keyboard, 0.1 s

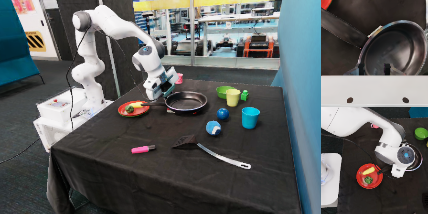R 0 444 973, 30 93 23, 71 -38 59, 34. Camera 558, -4 47 88, 100 9 0

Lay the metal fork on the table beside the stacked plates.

> d5 r1 w15 k1 q1 j1
